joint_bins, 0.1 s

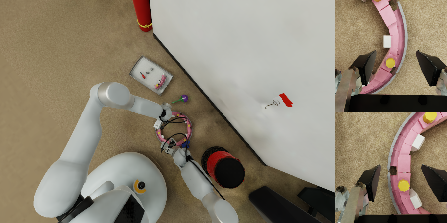R joints 9 77 -98 75 32 -17 -21, 272 51 60, -15 31 -94, 90 43 0, 65. L joints -18 -58 99 -75 16 -15 37, 348 202 76, -16 -5 -99, -37 93 2, 65. Camera 382 164 1267, 4 5 -100, 76 -65 0

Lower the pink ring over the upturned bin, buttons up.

123 128 132 124 124 128 126 173 128 128 128 128 128 128 128 172
